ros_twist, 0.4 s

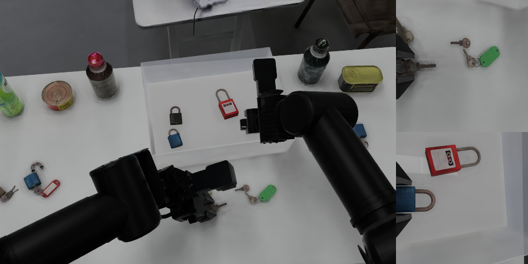R 608 -139 28, 42 -1 -91, -2 -100 -1, 37. L 412 3 20, 2 -47 -88, -100 -5 0, 22. Camera 142 55 870, 48 -5 -88, -11 -99 0

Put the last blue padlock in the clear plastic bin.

right_twist: {linear: {x: -0.026, y: 0.005, z: 0.074}, angular: {x: 0.00, y: 0.00, z: -0.01}}
right_gripper: {position: 0.050}
left_twist: {linear: {x: 0.001, y: 0.021, z: 0.062}, angular: {x: 0.00, y: 0.00, z: 0.05}}
left_gripper: {position: 0.035}
